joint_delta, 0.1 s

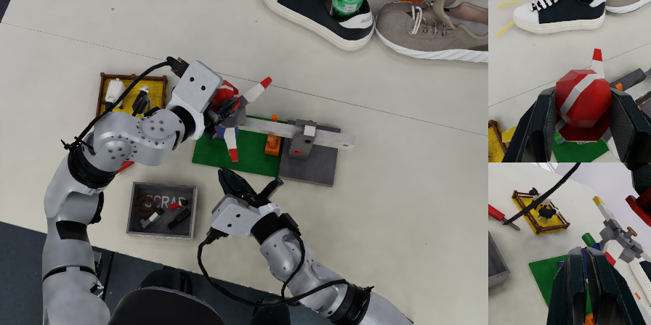R joints -39 -52 44 -43 30 35 -8, 283 29 165, 61 77 -19, 72 -42 56, 3. L joints -68 41 -18 0 -96 71 46, 395 64 212, 78 -33 -53, -39 -92 -1, 36. Camera 79 -60 947, 28 8 -96, 27 -96 0

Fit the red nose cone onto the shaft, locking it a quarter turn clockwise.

L510488491484527488481489
